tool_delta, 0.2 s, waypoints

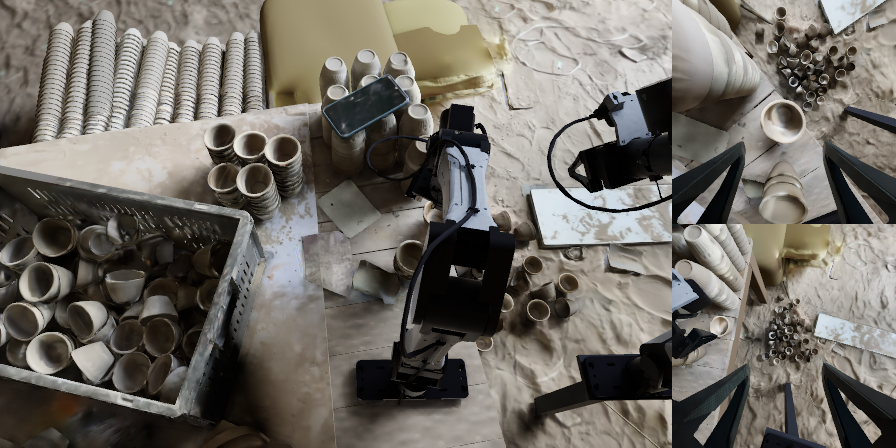R 417 674 445, -16 87 47, 95 -1 32, 77. L 190 823 454, 9 98 17, 87 0 -49, 80. Camera 914, -2 89 45, 100 2 0

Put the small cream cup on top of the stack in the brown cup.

R500500500500500500501 L501498524500500500501
